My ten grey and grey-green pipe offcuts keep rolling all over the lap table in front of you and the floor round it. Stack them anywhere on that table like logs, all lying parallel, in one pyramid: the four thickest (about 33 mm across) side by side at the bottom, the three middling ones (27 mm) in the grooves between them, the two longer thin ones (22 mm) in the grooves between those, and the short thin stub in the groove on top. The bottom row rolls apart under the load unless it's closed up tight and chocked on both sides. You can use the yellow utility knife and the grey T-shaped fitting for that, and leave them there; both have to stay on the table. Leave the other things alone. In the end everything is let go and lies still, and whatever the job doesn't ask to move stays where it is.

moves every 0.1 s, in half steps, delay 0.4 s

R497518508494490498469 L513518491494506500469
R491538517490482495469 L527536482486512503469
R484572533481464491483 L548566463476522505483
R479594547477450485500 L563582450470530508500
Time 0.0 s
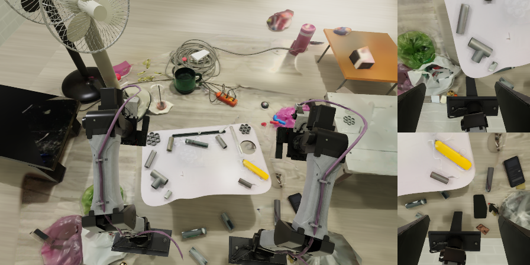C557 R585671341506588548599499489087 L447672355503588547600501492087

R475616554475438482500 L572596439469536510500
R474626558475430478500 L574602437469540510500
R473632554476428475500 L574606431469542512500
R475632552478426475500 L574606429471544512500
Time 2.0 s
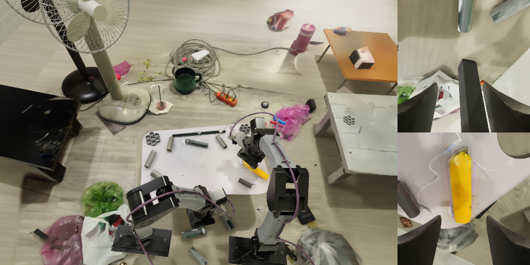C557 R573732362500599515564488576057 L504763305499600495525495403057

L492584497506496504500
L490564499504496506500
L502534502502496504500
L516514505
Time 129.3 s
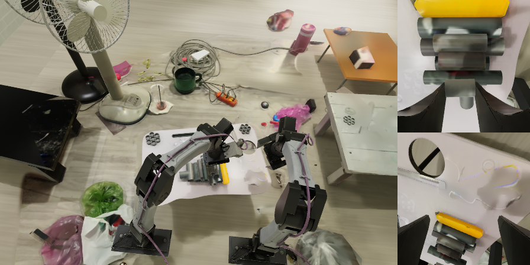C557 R580718364507595530537525410086 L523724359523597505512503401035

L500518500
L498516498498502504490
L498518500
L498516500
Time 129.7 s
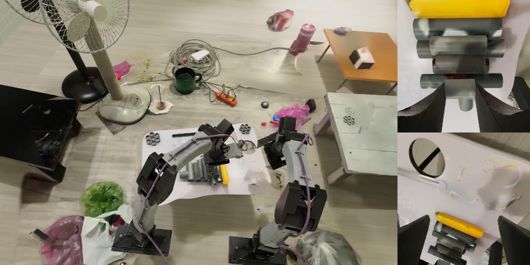C557 R581718364507595530537526411086 L523726359522597504512501401035

L498512500
L500508500
L500508500
L500508500
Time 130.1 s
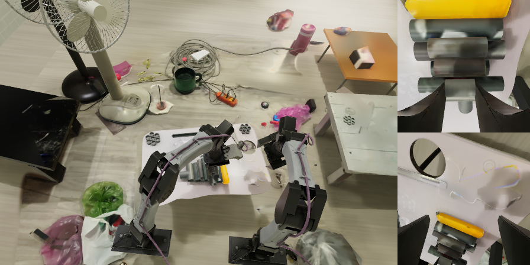C557 R581718364507595530537526411086 L523728359521598502512500401034

L498508500
L496508498
L496508496
L494508496
L496506496
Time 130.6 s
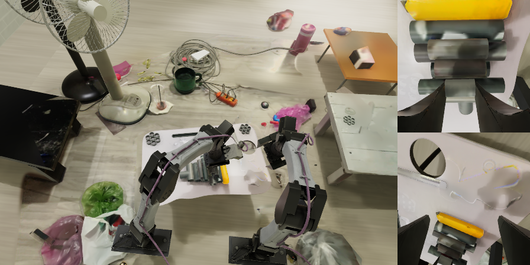C557 R581718364507595530537526411086 L524728359521598503512500401034

L496504498
hold
hold
hold
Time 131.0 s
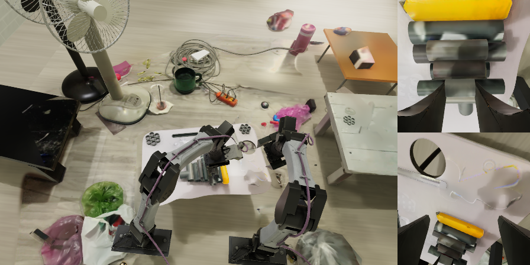C557 R581718364507595530537526411086 L523729359520598502511500401034

hold
L500498502498500500518
L500498500498500500518
L500498502500500500516
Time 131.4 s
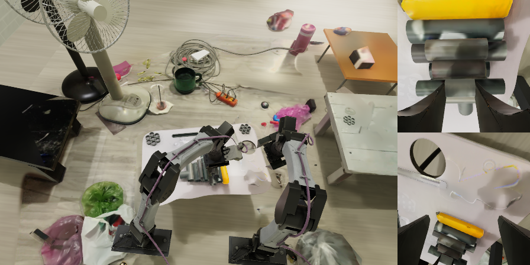C557 R581718364507595530537526411086 L523730358520598502511500401034

L502496502
L500494502
L502494502
L502480502502498498500
L502466504506498494500
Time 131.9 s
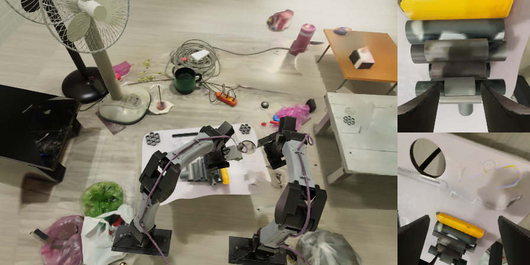C557 R581718364507595530537526411086 L523730358519598502511500401051

L504440506513500487500
L506416506519500483500
L497402508521496481536
L487404509519492481536
L459428513511482487519
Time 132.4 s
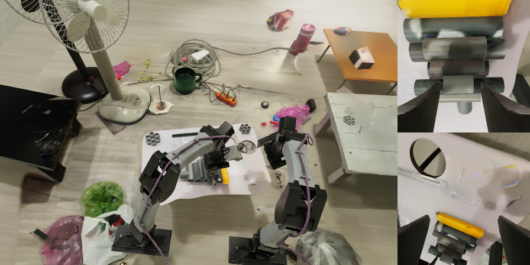C557 R581718364507595530537526411086 L523730358519598501511499401051

L435448516505472492500
L393472523498454498500
L367488518492444502500
L349498517490436505500
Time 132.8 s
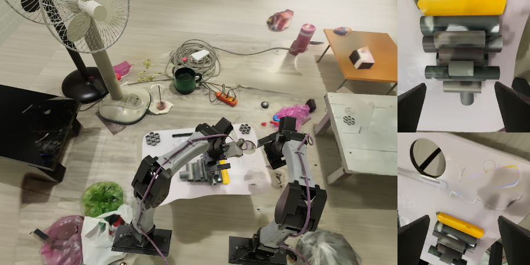C557 R581718364507595530537526411086 L522719358526596509511506401087

L343498520494432504500
L341494518498430504500
L341492516500430504500
L342494512504428504500
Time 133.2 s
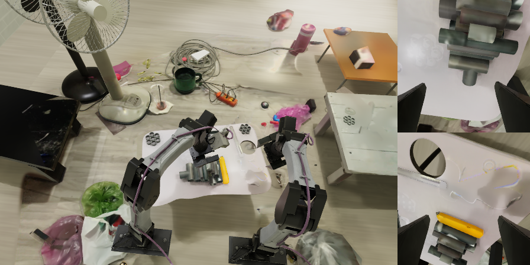C557 R581718364507595530537526411086 L506716363523597512532504405087

L342496510504428504500
L344498508508428503500
L344498508510426505500
L346496502512428505500
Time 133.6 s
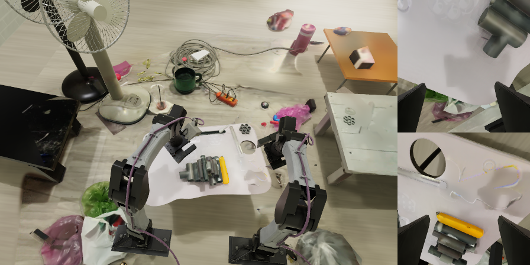C557 R581718364507595530537526411086 L479718367515598516564503423087

L348496499514430505500
L365494494514438505500
L383492493514446505500
L413492491512458505500
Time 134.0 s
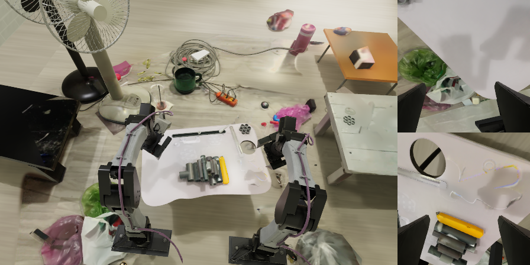C557 R581718364507595530537526411086 L452719370505598521588505453087

L431492492510466505500
L461494490506478504500
L477494491504486502500
L490494493504490502500
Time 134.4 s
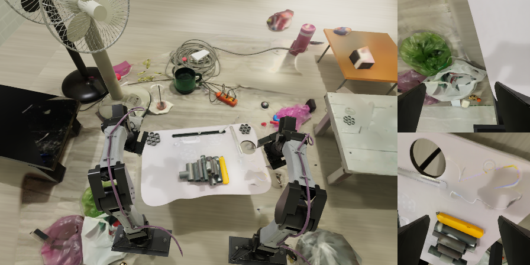C557 R581718364507595530537526411086 L430720370495596528598509484087

L490494493504492502500
L490494493504492502500
L490494493504492502500
L492492495504494502500
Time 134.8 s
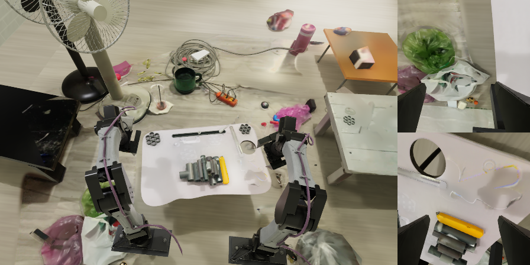C557 R581718364507595530537526411086 L425719370492595529599511492087

L496490496
L498494498
hold
hold
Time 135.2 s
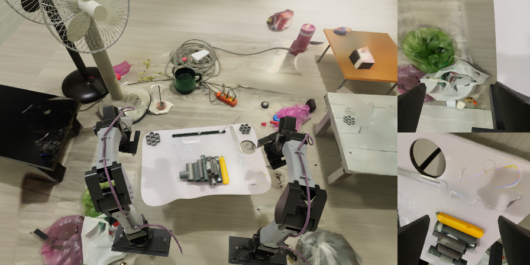C557 R581718364507595530537526411086 L424720370491595529599511495087

hold
hold
hold
hold
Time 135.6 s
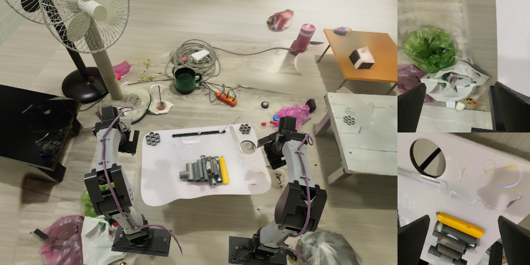C557 R581718364507595530537526411086 L424719369490595531599511496087

hold
hold
hold
hold
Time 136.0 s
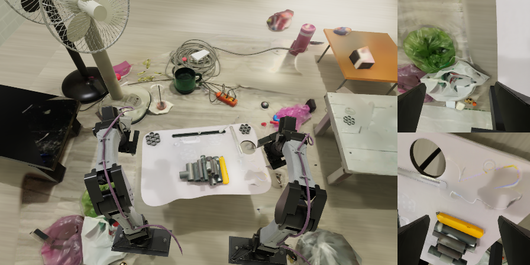C557 R581718364507595530537526411086 L424719369490595531599511496087

hold
hold
hold
hold
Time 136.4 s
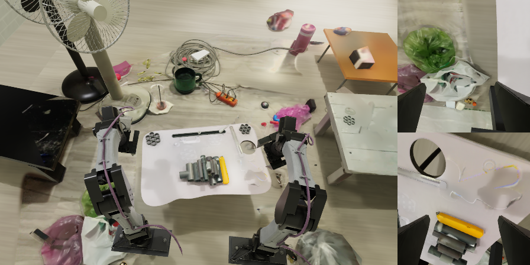C557 R581718364507595530537526411086 L424719369490595531599511496087

hold
hold
hold
hold
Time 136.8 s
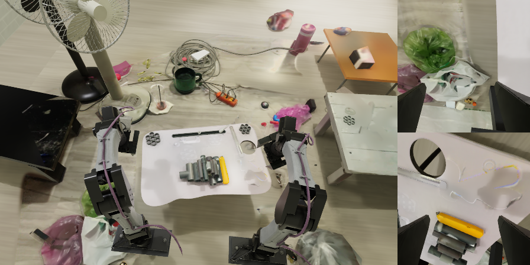C557 R581718364507595530537526411086 L424719369490595531599511496087

done
